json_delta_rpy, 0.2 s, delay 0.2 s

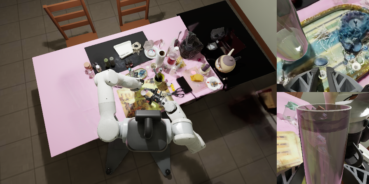R 343 -7 99, 52 82 -23, 79 -36 50, 43. L 489 72 18, 55 -4 -84, -7 -100 0, 10. Camera -47 52 1272, 31 0 -95, 3 -100 1

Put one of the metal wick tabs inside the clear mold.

{"right": {"grip": 0.32}, "left": {"position": {"x": -6.9, "y": 2.0, "z": 23.5}, "rotation": {"roll": -0.1, "pitch": -0.5, "yaw": -3.2}, "grip": 0.06}}
